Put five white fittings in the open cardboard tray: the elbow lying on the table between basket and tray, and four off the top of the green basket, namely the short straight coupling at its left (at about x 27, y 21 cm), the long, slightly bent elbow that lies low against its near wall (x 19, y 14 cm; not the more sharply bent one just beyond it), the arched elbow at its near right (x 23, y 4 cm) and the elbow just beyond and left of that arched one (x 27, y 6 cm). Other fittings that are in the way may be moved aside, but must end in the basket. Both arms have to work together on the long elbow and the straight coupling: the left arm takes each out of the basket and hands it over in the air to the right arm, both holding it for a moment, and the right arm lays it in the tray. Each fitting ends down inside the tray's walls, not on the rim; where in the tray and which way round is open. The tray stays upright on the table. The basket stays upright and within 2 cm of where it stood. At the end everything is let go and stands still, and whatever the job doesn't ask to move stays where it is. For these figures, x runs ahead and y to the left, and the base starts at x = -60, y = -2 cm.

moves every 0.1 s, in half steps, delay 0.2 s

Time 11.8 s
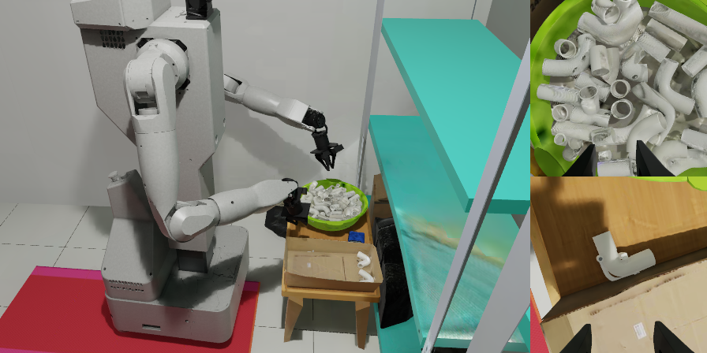C535 R538803607528593525592481467036e436734531 L571779667531591473419510442024e457715728 E500553

R507540549495480507500e537504549 L490504514505516509500
R515530530496488503500e522504543 L496500513505510507500
R513532522 L498498514505510505500
R514540510 L496500513505512505500
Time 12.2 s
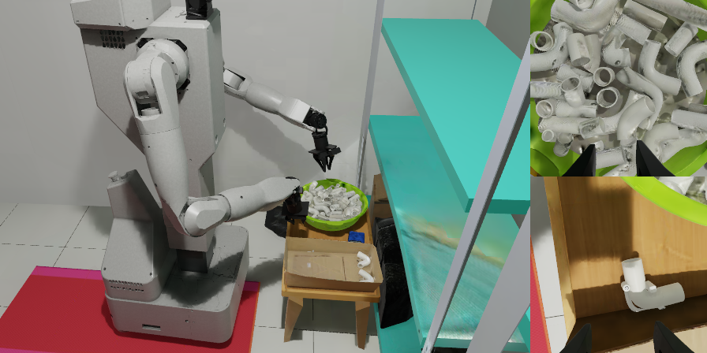C535 R537809616520595524597485481036e444734536 L568781668522594473413506451024e461711732 E500553

R518550497 L494502511505512505500
R514528496 L499500510505506503500
R512518500 L501498508503504504500
R517514504 L499498506503504504500
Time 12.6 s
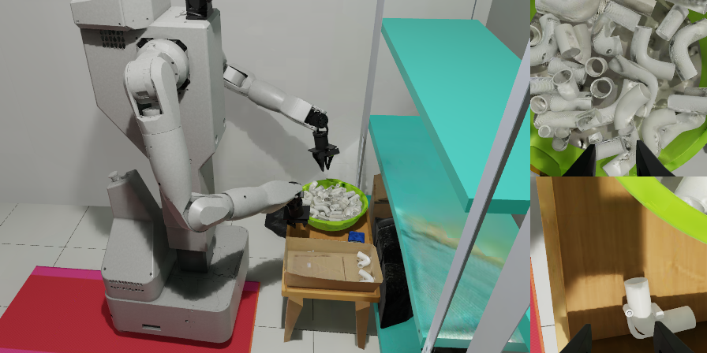C535 R538818618518595524598486483036e446735542 L567781670516595474410504457024e464708734 E500553

R519514505e504502528 L499500506503506504500
R514514502e502502526 L499500506
R508514503 L501498508502504502500
R503514506 L499500506
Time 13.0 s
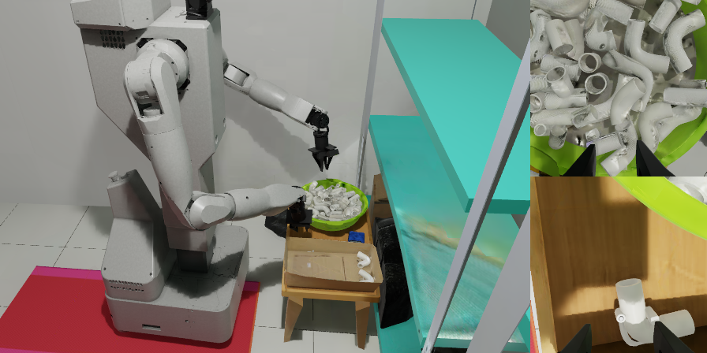C535 R542821617519595524597485482036e447735545 L566782670513596474408501460024e466707735 E500553

R503514504 L501498506502504502500
R507512503 L499500504
R507510503 L501500504
R505504503 L501500504
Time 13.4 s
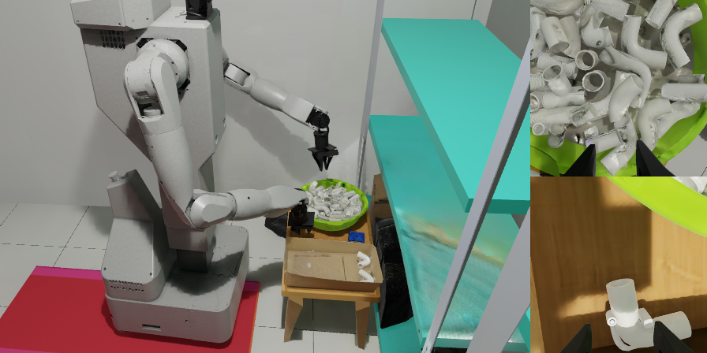C535 R543824617519595524597485482036e447735547 L565782670511596475407501462024e466706735 E500553

R503498504 L503498504
R505496503 L501498504
R505496503 L501500504
R502498502 L501500504
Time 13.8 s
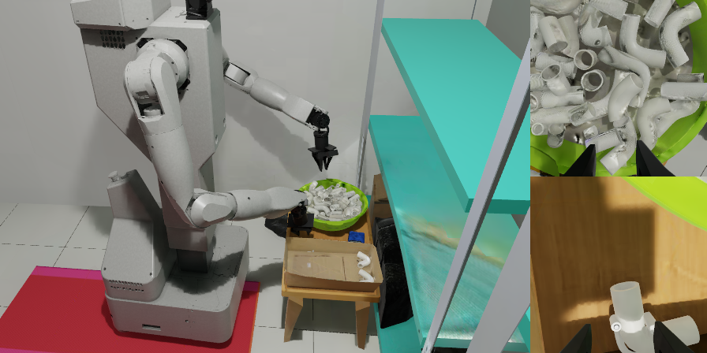C535 R542825617518595524597486482036e448735548 L565782671511596475407500463024e467706736 E500553

R502498502
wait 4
R505520505494494501500
R507540509488490504500
R512548510490494503500
R514544512
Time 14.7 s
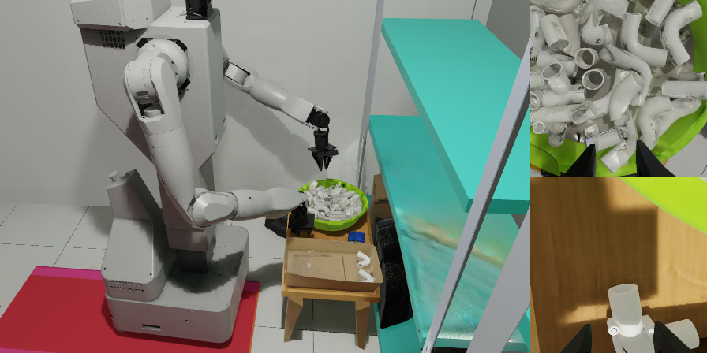C535 R543828617517596522598486484036e449735549 L565782671511596475407501463024e467706736 E500553

R511540504
R504540497
R502522498500500500463
R503508495500500500463
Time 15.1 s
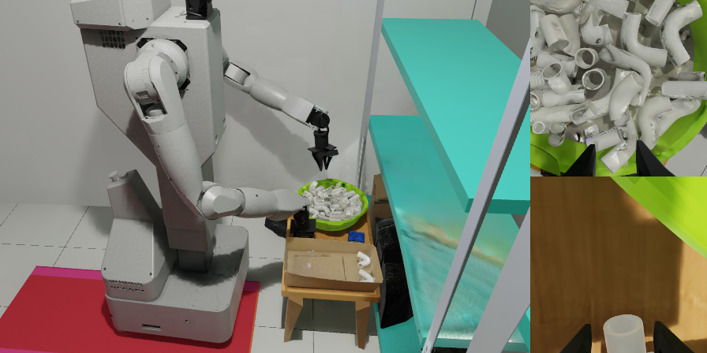C535 R545836619516597520598486487036e454734556 L565782671511596475407501463024e467706736 E500553

R503502495500500498474
R501500496498500500474
R499500496498500500474
R496482499
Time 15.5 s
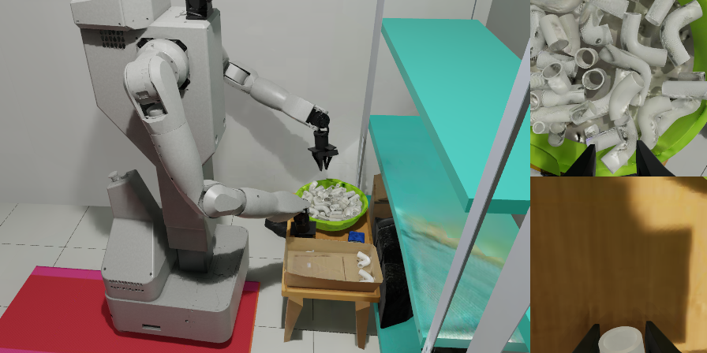C535 R545838619516596521598486488026e455734557 L565782671511596475407501463024e467706736 E500553

R492462499
R491444509
R493442509
R492436513
R489430522
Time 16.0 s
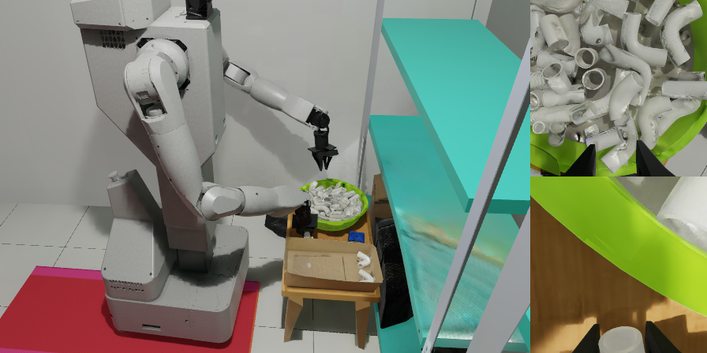C535 R547829621518596521598485487026e454734554 L565782671511596475407501463024e467706736 E500553

R494420515
R498412502
R499448492
R502484488
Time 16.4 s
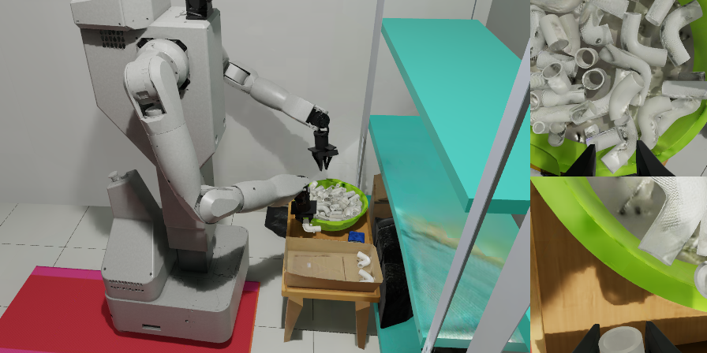C535 R545814626516596521598486487026e453734550 L565782671511596475407501463024e467706736 E500553

R501504490
R497504492
R497504494
R497502496
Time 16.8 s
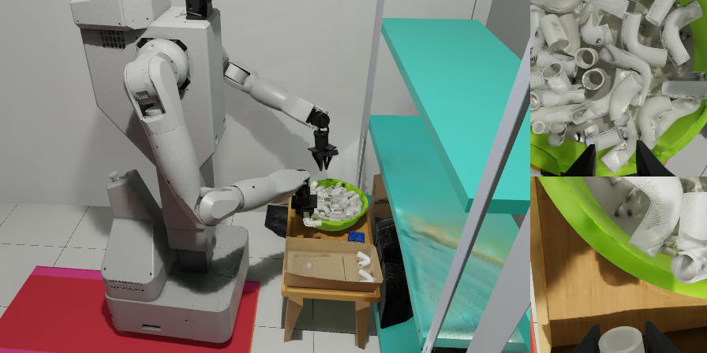C535 R545809625517596521598486487026e453734547 L565782671511596475407501463024e467706736 E500553

hold
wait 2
R497500468 L497502505504512501500
R493500440 L495506509507520503500
R492502416 L498506512507522503500
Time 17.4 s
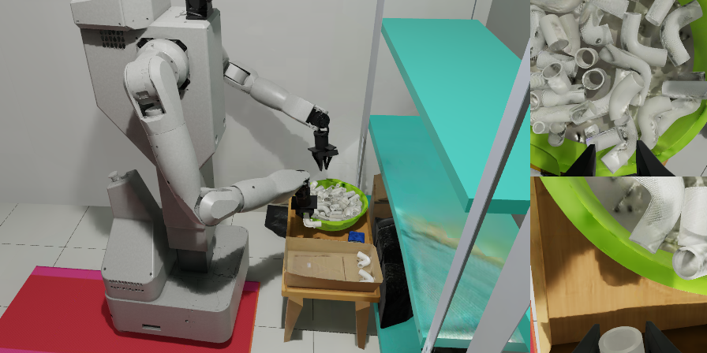C535 R545809624517596521598486487026e453733546 L565782671510596476407501464024e467706736 E500553

R493506436 L506498511504514499500
R493506440e473502470 L503498510506514499500
R491504439e469500468 L495504509506520501500
R487504437 L495506509507522503500
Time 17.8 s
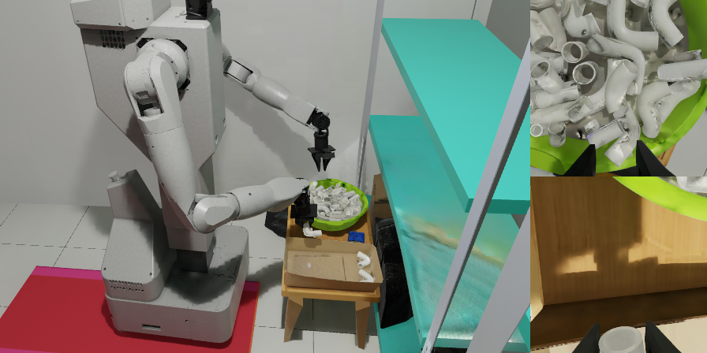C535 R544811610517597519598485487026e450733537 L563784673506598479403500477024e470703737 E500553

R489506453 L501500508504514501500
R489532455502500502490 L503500510506514501500
R497552464 L497504510506522501500
R493560469 L497506510506524501500
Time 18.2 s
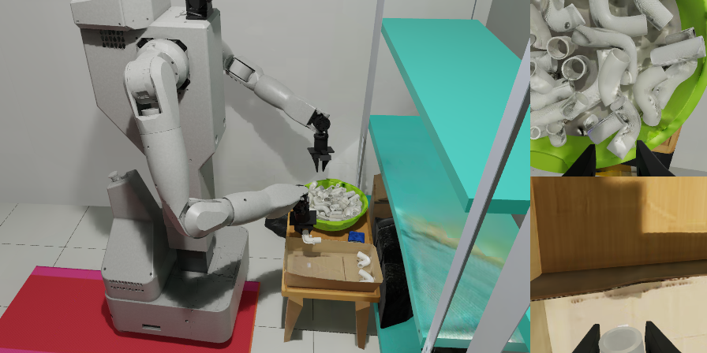C535 R543811600517596520598485488026e446733532 L562786674501598482401499490024e472701738 E500553

R492566485 L497504510507522503500
R494572503 L498504512508522503500
R500568512 L499504510508522501500
R500552516 L496506513508528501500
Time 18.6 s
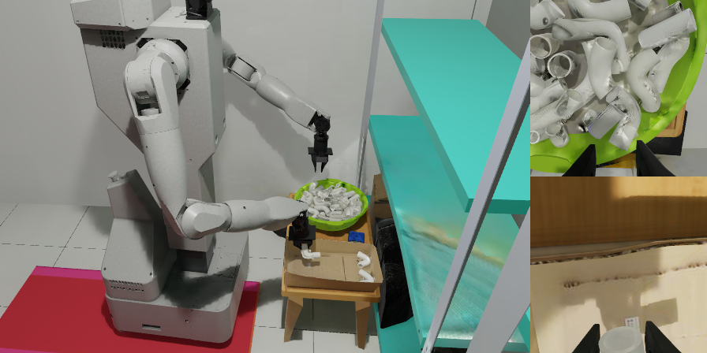C535 R542824593517597520598485488026e444733532 L560788676497599487400498506024e475700738 E500553

R502540512 L492508515510534503500
R503520508502500500514 L492510517511536505500
R505502509502500500514 L496508517511534505500
R505496505502500500513 L498508514510534503500
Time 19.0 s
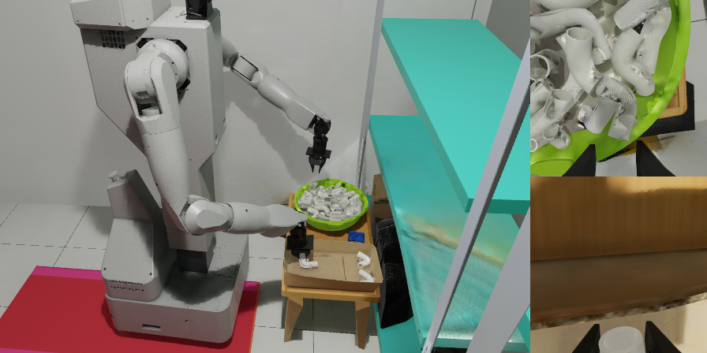C535 R540835594516597520598486488026e445734538 L558790679493600495404494528024e477698738 E500553

R503496506 L496508513510534503500
R503498506 L495510511510534503500
R503498506 L497512510511534505500
R503496506 L499512508511536505500
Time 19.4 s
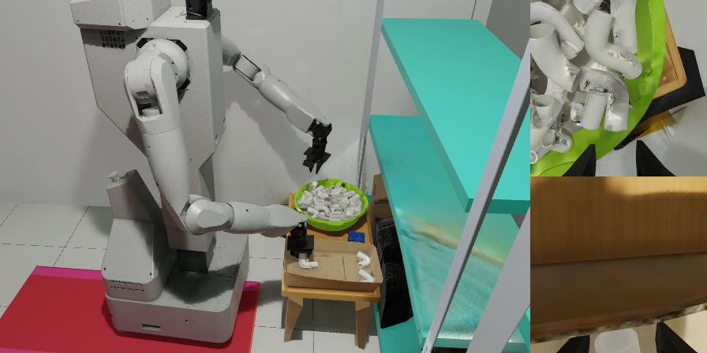C535 R541835595516597520598486488038e446734538 L556793682491599505414489550024e480697738 E500553

R503496504 L503512506510536503500
L508530501506524501500
L512544496502510502500
L510542499
